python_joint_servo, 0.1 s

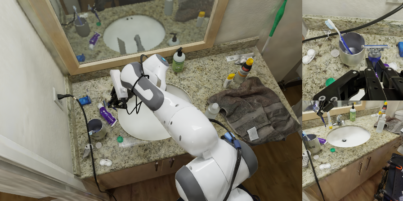R joints -4 18 -10 -103 56 117 68, 680 9 211, 28 66 -70, 93 -38 2, 12. Camera 201 171 1172, 35 -29 -89, -65 -76 0
arm.servo_j([-0.061, 0.319, -0.174, -1.805, 0.980, 2.044, 1.194])
arm.gripper.move(0.012)

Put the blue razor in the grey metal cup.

arm.servo_j([-0.072, 0.346, -0.102, -1.789, 1.150, 1.944, 1.111])
arm.gripper.move(0.000)
